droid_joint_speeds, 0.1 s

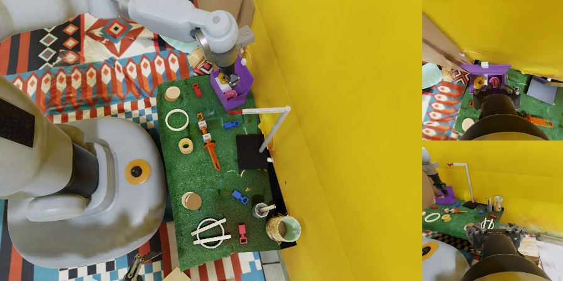R joints -118 75 71 137 19 -31 -36, 311 -328 177, 81 20 -55, 26 -96 4, 102. L joints 7 -54 30 -79 -139 39 -84, 594 222 90, 21 5 -98, 26 -97 0, 17. Camera 422 -247 848, 7 34 -94, 98 -19 0

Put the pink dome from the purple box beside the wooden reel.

[0.00, 0.00, 0.00, 0.00, 0.00, 0.00, 0.00, 0.00, -0.22, 0.10, 0.63, 0.08, -0.05, -0.23, 0.53, 0.80]
